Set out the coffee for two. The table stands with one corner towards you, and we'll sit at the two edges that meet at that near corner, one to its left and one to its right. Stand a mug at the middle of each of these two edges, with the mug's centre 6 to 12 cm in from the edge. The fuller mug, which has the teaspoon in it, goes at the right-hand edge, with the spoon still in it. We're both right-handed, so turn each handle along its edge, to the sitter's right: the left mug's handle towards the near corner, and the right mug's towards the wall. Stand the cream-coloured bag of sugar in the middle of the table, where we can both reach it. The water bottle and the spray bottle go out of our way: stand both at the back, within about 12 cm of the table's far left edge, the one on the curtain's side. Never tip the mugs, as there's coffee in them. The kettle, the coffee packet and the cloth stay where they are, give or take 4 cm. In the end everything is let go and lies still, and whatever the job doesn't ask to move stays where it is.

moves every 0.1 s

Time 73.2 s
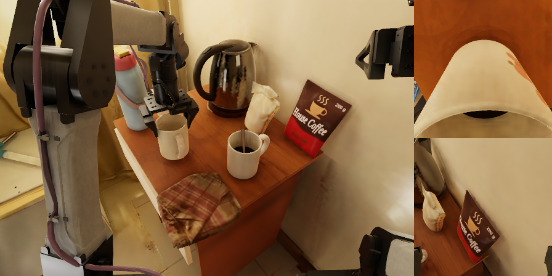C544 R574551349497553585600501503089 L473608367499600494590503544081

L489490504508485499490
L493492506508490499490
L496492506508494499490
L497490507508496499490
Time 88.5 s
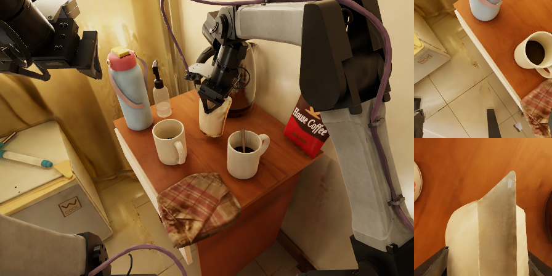C544 R499603387472595513546501589046 L439554346500588547600500499089

R489503505503497504500
R490502504503497504500
R490499504504497504500
R490498504504497504500
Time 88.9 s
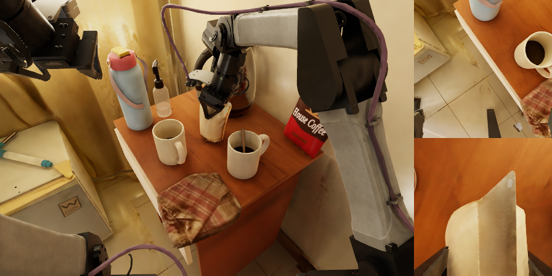C544 R499608387472595512546502589046 L439554346500588547600500499089

R490496504504498504500
R491497503503498503500
R493499501502498502500
R494499500501498502500
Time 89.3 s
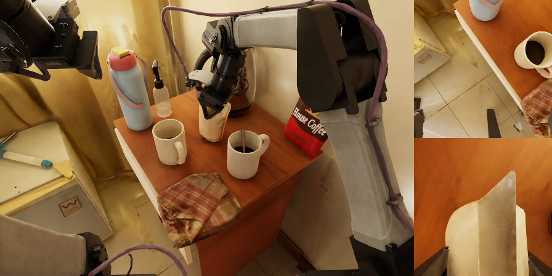C544 R499608388472595513546501589046 L439554346500588547600500499089

R494499500501498502500
R494499500501498502500
R494499500501498502500
R494499500501498502500
R494499500
R495499499
R495499499
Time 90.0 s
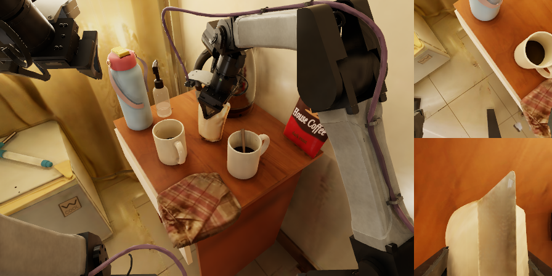C544 R498608388471595514545501589046 L439554346500588547600500499089

R496499499
R496499499
R496498499
R496498499
R497499499
R497498499
R496498499
R496498499
R497499499
R497499499
R496498499
R496498499
R497498499
R497498499
R496498499
R496499499
R496499499
R498499499500499500540
R500500499500500500540
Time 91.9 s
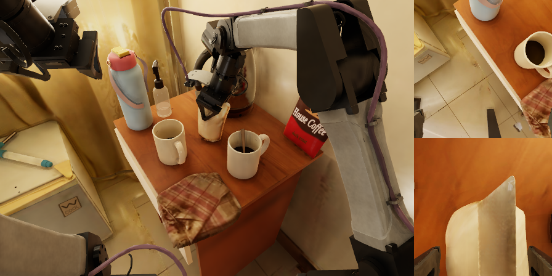C544 R498608388470594514545501590073 L439554346500588547600500499089

R500500499500500499527
R501500498500500499505
R502490497
R502480497500500500500
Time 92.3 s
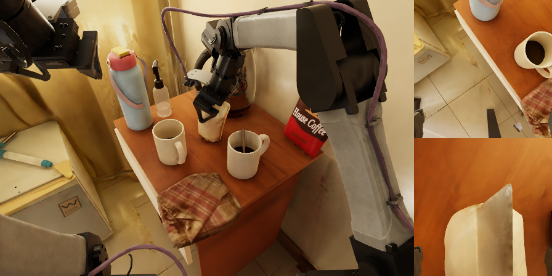C544 R497608388470594514544501590088 L439554346500588547600500499089

R504470496
R506462495
R510451493
R514444491
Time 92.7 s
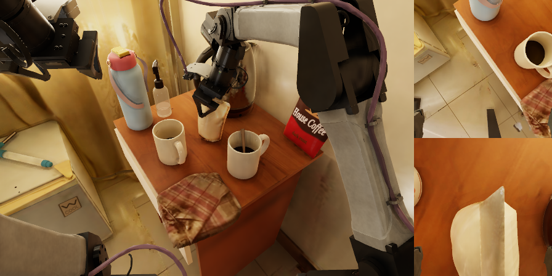C544 R497602388470594514544501590088 L439554346500588547600500499089

R527439485502507503500
R538439479503512506500
R547447476504517507500
R546454482506518508500
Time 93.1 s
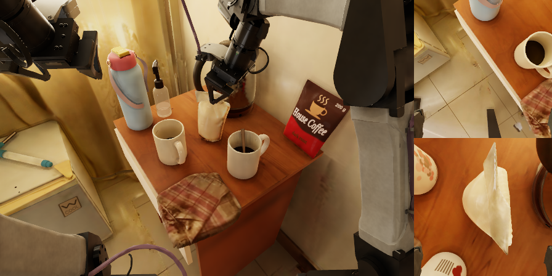C544 R507586382467593519552500586088 L439554346500588547600500499089

R535467489506516508500
R532473489506515508500
R531474489506515509500
R527476490506513507500
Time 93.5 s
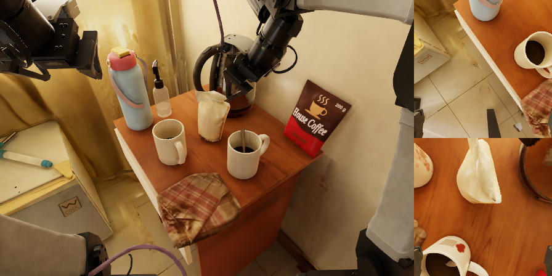C544 R518581376465590527563501578088 L439554346500588547600500499089

R525473492507513507500
R521476494507511507500
R521481493505511506500
R515484496504508504500
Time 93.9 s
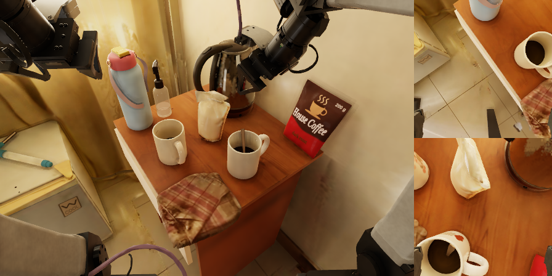C544 R524576373463586535570500572088 L439554346500588547600500499089

R512485497504507504500
R512486496503506503500
R514487495503507503500
R514486495503507503500
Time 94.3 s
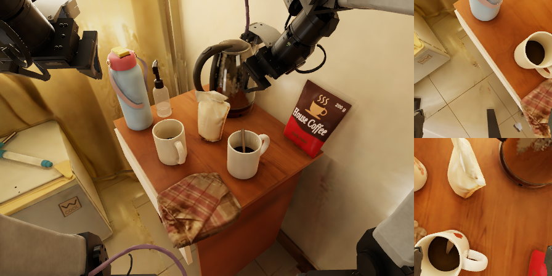C544 R526575372463585538572501569088 L439554346500588547600500499089

R511487496503506502500
R511486496503505502500
R512486496503505502500
R512488496502505502500
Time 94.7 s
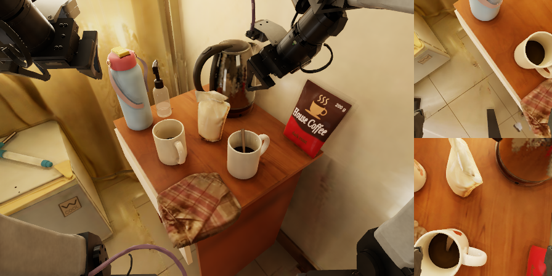C544 R528573371463584540574501567088 L439554346500588547600500499089

R509489497502504502500
R506491498501503501500
R505492498
R506493498501503501500
R505493498501503501500
R505493498501503501500
R506493498501503501500
R506493498501503501500
R505493498
R506493498
R506493498
R506493498
R506493498
R506493498
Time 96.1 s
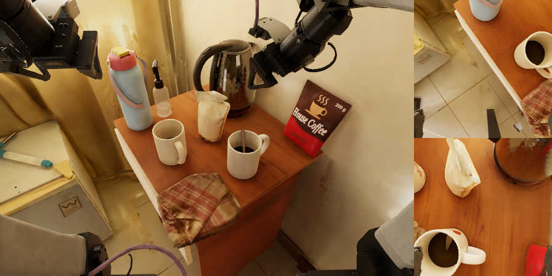C544 R529572371463583541575501566088 L439554346500588547600500499089

R505493498
R503495498
R501499498
hold
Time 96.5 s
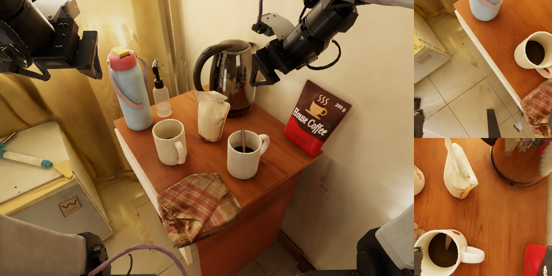C544 R530570371463582543576500565088 L439554346500588547600500499089

hold
hold
hold
hold
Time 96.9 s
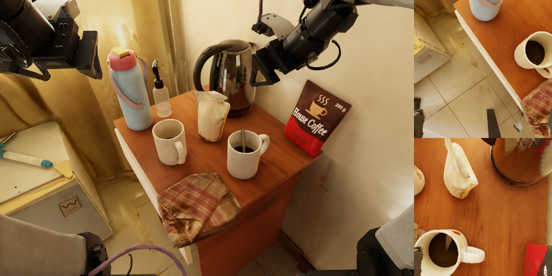C544 R530570371463582543576501565088 L439554346500588547600500499089

hold
hold
hold
hold
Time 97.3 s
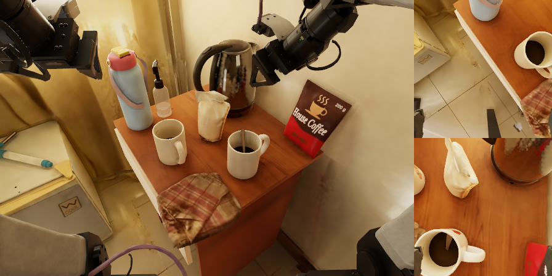C544 R530571371463583543576501565088 L439554346500588547600500499089

hold
hold
hold
hold
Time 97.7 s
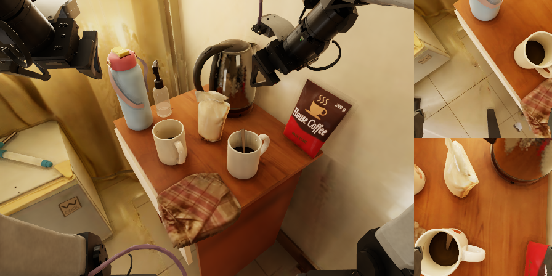C544 R530571370463583542576501565088 L439554346500588547600500499089

done
